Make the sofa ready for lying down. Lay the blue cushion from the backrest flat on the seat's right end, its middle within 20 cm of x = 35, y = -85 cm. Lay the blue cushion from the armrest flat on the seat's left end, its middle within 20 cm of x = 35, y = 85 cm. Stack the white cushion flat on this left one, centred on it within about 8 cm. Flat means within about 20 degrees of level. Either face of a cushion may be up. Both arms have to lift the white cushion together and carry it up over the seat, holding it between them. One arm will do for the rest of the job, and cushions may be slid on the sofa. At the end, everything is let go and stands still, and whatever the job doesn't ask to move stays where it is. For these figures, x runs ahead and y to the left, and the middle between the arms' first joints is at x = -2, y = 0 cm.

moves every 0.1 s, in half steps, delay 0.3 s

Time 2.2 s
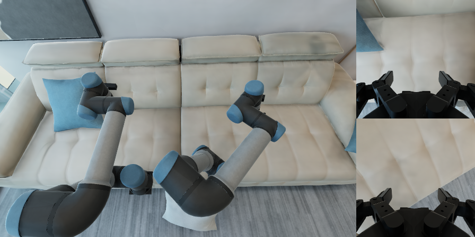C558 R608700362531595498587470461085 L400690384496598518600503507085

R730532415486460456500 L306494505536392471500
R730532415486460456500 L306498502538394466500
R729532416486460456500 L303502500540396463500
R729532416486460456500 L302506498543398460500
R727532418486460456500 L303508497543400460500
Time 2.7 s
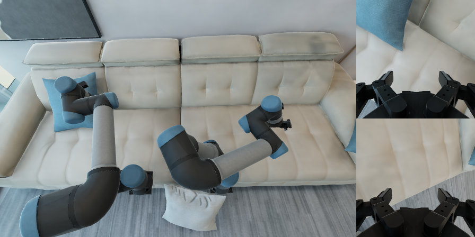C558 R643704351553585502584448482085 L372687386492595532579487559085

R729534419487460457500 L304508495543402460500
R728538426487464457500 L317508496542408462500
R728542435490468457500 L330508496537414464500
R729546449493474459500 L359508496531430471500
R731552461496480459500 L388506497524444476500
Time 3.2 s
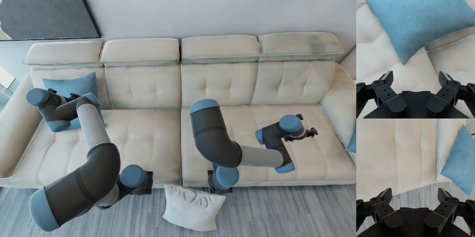C558 R678708339570571510571430502085 L343687387490587547535458584085

R729558476499488462500 L425506498516462485500
R729562486503492463500 L454504497509476490500
R714562494505496467500 L476504497505486494500
R698560499505498470500 L489502498503494497500
R662552501506500476500 L494502498
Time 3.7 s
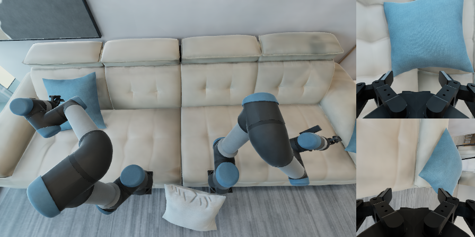C558 R714714334582555517554416511085 L325688386485582555502444583085

R630544500504500480500 L496502499
R587532502503500487500
R551522502502500491500
R527514503
R511510502
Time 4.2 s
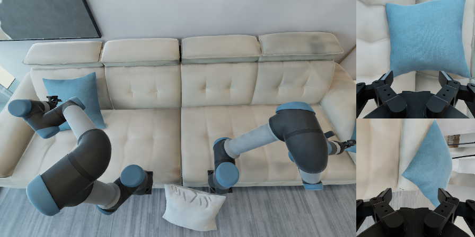C558 R739721333589542518541409509085 L324688386484581556499443582085

R506508502
R501506501
R500506503
R499504501
hold
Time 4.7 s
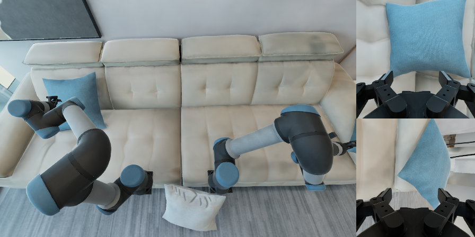C558 R743722333590540519539408509085 L323688386484581556499443582085

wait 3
R506508502 L488504505501500499500
R512518505501500496500 L472508510504500498500
R526538510502500491500 L439518524507500498500
R539554513502502486500 L410526535511502496500
R555574516504502480500 L377538549517502496500
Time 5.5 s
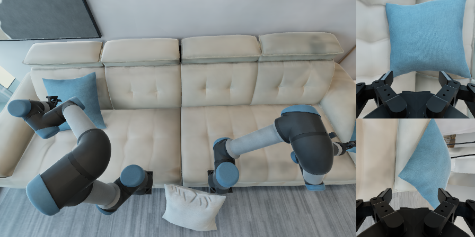C558 R743723334590540519539408509085 L323689386484581556499443582085

R567588521504502474500 L351544557520502496500
R575590524505502473500 L331552564521504494500
R579590525505502473500 L319556569524504494500
R581572523504502474500 L312558571524504494500
R582554522504502477500 L309560571525504493500
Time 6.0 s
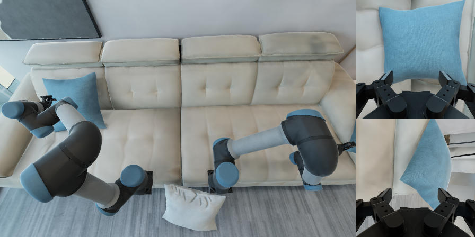C558 R750733336593532519531405507085 L307693393487577562499438578085

R585530519504502480500 L309562571524504494500
R585510519503502481500 L310564573524504494500
R585494516503502484500 L313572575521502494500
R585484516502502486500 L318578579518502495500
R579482514502500489500 L325588583512502495500
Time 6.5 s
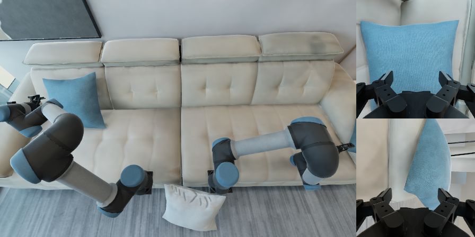C558 R763742340596520519519402504085 L279701404491570571498429570085

R574482512501500490500 L333596587508500497500
R560484510502500491500 L346602590
R550488507501500493500 L357608593
R533492505 L381608592
R521496503 L402608593
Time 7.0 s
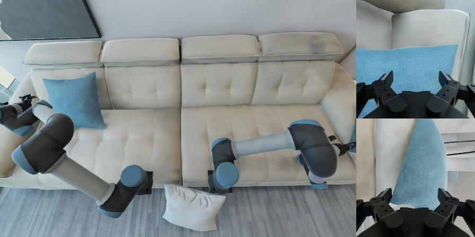C558 R774739342597513519513401503085 L252713417493564576498424564085

R513498501 L432606592
R507500501 L456602592
R504500498 L476594585
L488588580
L496572565
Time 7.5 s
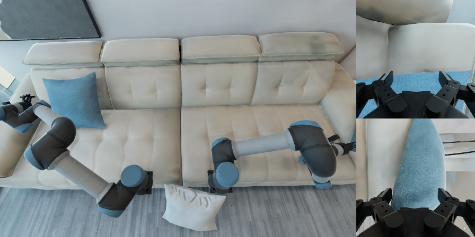C558 R778738343598511519510401503085 L236728431492564577497423564085

L499560552
L501542535
L501528523
L504518514
L503512508
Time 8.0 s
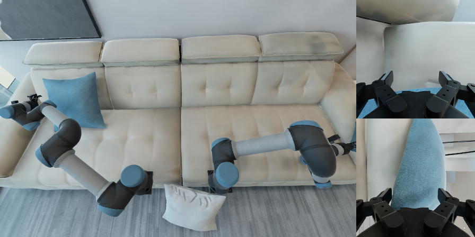C558 R779738343598511519510401503085 L235738441492564577497423564085

L503510505
L502508504
L502508504
L500506503
hold
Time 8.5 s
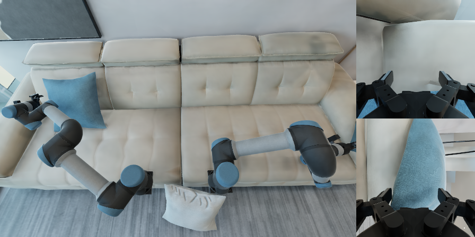C558 R779738343598511519510401503085 L235740442492564577497423564085

hold
hold
hold
hold
R500500500500500500460 L506498500
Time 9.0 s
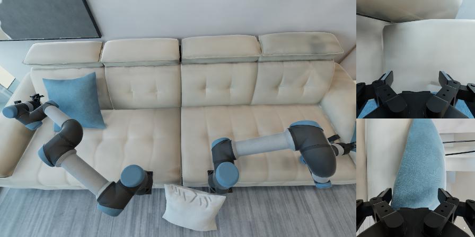C558 R779738343598511519510401503085 L235741442493564576497423564085

R500500500500500500460 L511498499
R500500500500500500460 L524498500
L537492501
R500500500500500500460 L550490501
R500500500500500500460 L561488500
R493498505500504500460 L572490497499502501500
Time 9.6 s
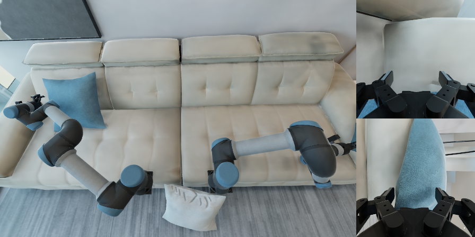C558 R779738343598511519510401503061 L237742442493564576496423564085

R485496511500506500460 L580492494497504500500
R469492523500510500460 L591496487493506499500
R453486536500514500490 L599500481490508499500
R434482551500520500490 L609504473486512498500
R419480562500526500490 L614506467484512497500
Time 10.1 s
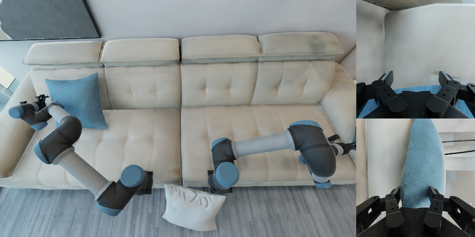C558 R778739343598511517511401503050 L246743442494565576497424565085

R404480573500530500490 L617510464483514498500
R392480580500532500490 L619512461481514497500
R381484587500534500490 L621512460481516497500
R371488592500534500490 L621514460481516497500
R363492595501534501490 L622514458481516497500
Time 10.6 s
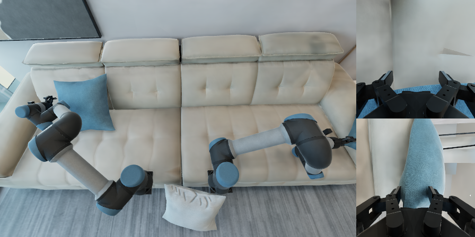C558 R767737351599512505512401502048 L262745438499571570499430571085

R356494597501534501490 L622514458480516496500
R350498597501532501490 L622514458480516496500
R345502598502532504490 L622514458480514496500
R343506593502530504490 L622516458480514496500
R344512589502528507490 L622516458480514496500
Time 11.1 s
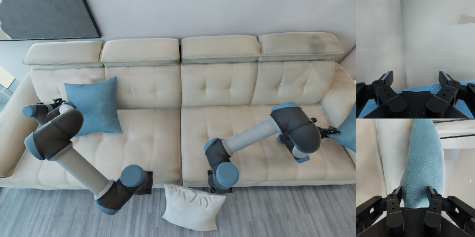C558 R748738364598513487513401499045 L280748432506578562504437578085

R345516585502524507490 L621516460481514497500
R348520579503520508490 L622516461481514497500
R349520572503518508490 L624514465483512495500
R351520566503516508490 L624514468483510495500
R355520559503512508490 L624512471486508495500
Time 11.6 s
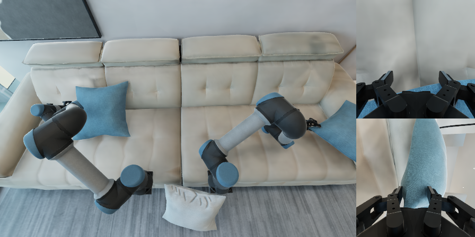C558 R725740377595517473516401496045 L297752426512584553508446584085

R356520554503510508490 L626510472486506495500
R358520546503508508490 L626508475487506497500
R359518541503506508490 L626506475487504497500
R359518533503504508490 L625506477487504497500
R359516530503502508490 L625506477488504495500
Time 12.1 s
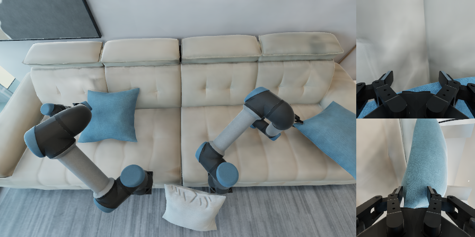C558 R703745386592522467521402493044 L316755421517588545510453588085

R357514523505500510490 L625506477488504495500
R357514517505498510490 L625508477488504495500
R353512509505496510490 L625508477487504497500
R352510505505494510490 L626510475486504495500
R351510497505492510490 L626510475486504495500
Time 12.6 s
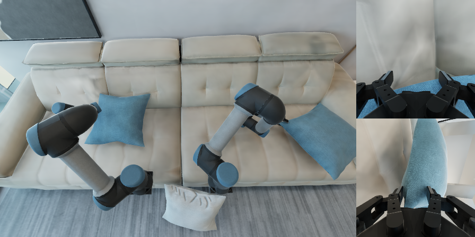C558 R682749390590527466526404491042 L334757418520590539511459591085

R348508491505492510460 L626510475486504495500
R349508484505490510461 L626510475487504494500
R347508480503488508461 L626510475488504495500
R350506474503486508462 L625510477488504495500
R351506470502486507490 L625510477488504495500
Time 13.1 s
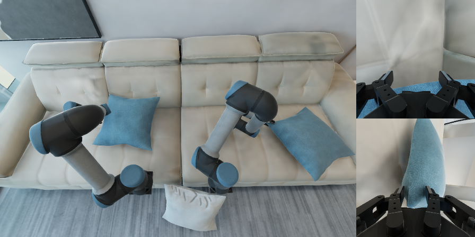C558 R660751390589533469532406490038 L353759415523592531512466593085

R353504464502486504490 L625510477487504497500
R356504461502486504490 L625510477487504497500
R359504458503484503490 L621508478487502497500
R361504455501484501490 L618506478488502495500
R364504452501484501490 L612504479488502495500
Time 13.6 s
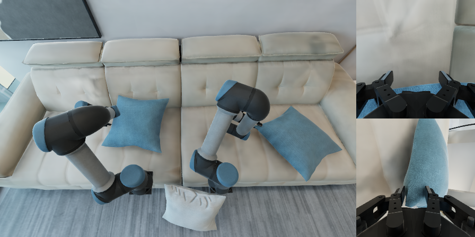C558 R638753385590537475536407492036 L371761412526594524513472595085

R367504452501484501490 L609504479490500496500
R371504450501484501490 L605502481490500496500
R372504448501486501490 L604502482491500495500
R382508452502486504490 L602502481493500496500
R390512456502488504490 L601502482493500496500
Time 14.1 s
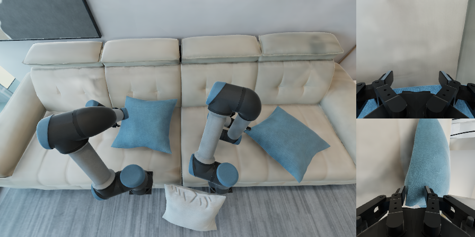C558 R618755378591538483538408494034 L388763409528594518513478597085

R406520465502490507490 L601502482493500496500
R420528472502492510490 L601500482493500496500
R438530483502494510508 L601500482491500498500
R453530490502496513509 L601500482490500496500
R460522497502498510525 L601500482490500496500
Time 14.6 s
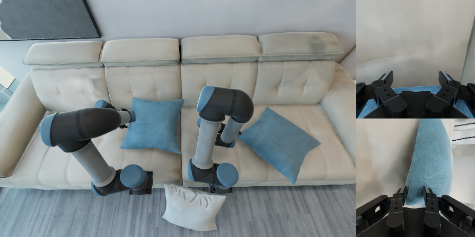C558 R601757372591540488540409496030 L403764407530594513512482598085

R462514501502498510526 L601502482491500495500
R452502503502498510537 L601502482491500495500
R442492508502498510526 L601502482493500496500
R433470510503496518524 L601502482493500496500
R424452513503494527517 L602502481493500496500
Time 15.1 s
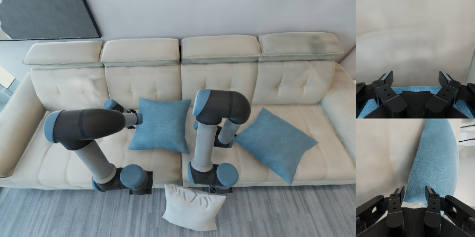C558 R595761370588545490545411496048 L418764404532594508512487598085

R428420512504490541518 L601502482491500495500
R437392511503486554513 L601500482491500495500
R452372509504482562514 L594500484491500495500
R465360506503478566511 L587500483493500496500
R478372504504480559509 L571500486494500498500
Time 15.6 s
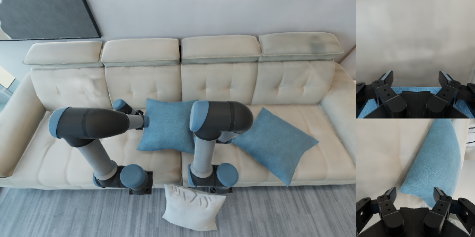C558 R585755371582557492557418497072 L433765402534594504512492599085

R485388502504482549506 L559498488
R490422502505486534500 L539498492
R494448500503492521500 L524496494
R497470500504496511500 L514496496
R499482501502498504500 L507496498
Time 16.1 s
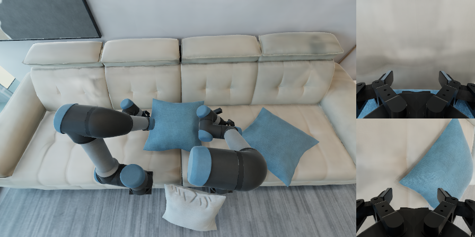C558 R581737372561579500579439502084 L444766400535594500512495599085

R500490503 L504496498
R500492503 L504496498
R500494503 L501496499
L501496499
hold
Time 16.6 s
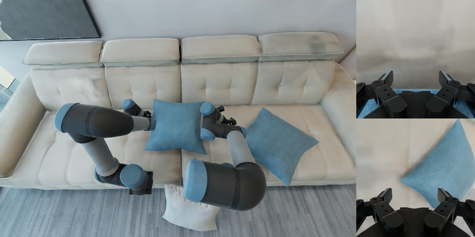C558 R580734372557582501582443503084 L445766400535594500512496599085

hold
hold
hold
hold
R517500496499496504500 L494490500
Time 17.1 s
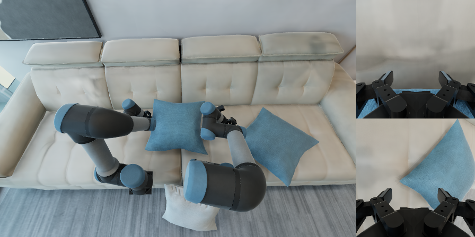C558 R580733372558582502582442503084 L446765400535594501512495599085

R534498492499494507500 L489480501
R573492484500486516500 L477454501
R608488478500480521500 L466430502
R648482468499472528500 L463398505
R680476462499468534500 L465374506
R703472458499462537500 L485348514
R717470454500460540500 L505330518
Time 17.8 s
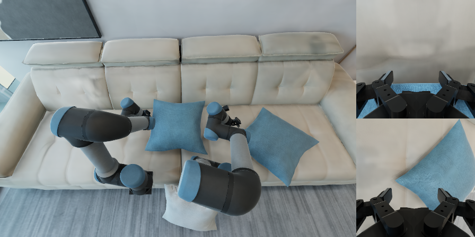C558 R590732371551586504585449508084 L443759400535594500512495599085

R725466451501458541500 L541324523
R729464449501458541500 L570324527
R730466442504458541500 L611348523
R728470435505460542500 L640372520
R725478421510460540500 L672406513
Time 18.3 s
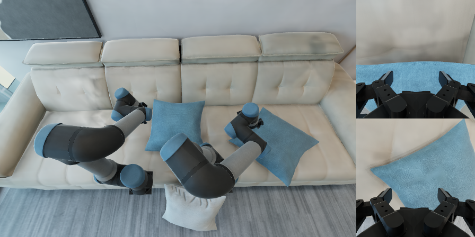C558 R620728365531595511591468527084 L444736402535594500512495599085

R718484407514462539500 L698432509
R710492392521462537500 L714454505
R705498380525464535500 L725466502
R700504370529464536500 L731474501
R698506363531466535500 L735480500
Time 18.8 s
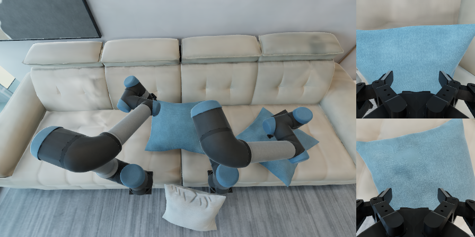C558 R654724354507598518588486545084 L468720405535594500512495599085

R694512362531466535500 L735488500499508499500
R688518362531468535500 L737494501499514499500
R671538373529472531500 L738504502497526500500
R653560384526474528500 L737512504497536500500
R620586409521480521500 L737520506497548500500
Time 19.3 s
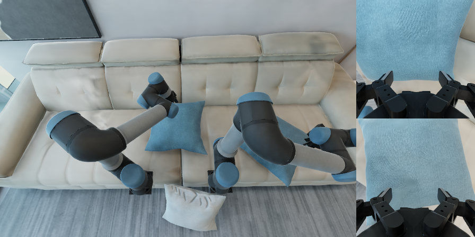C558 R684724335484594531580494559084 L502717405535593500513495599085

R592606429515486516500 L737526506497556500500
R561606452509492511500 L736530508496562502500
R538600469506496505500 L736534508494566500500
R522574482 L734536507494566500500
R512548489 L733540508494566500500
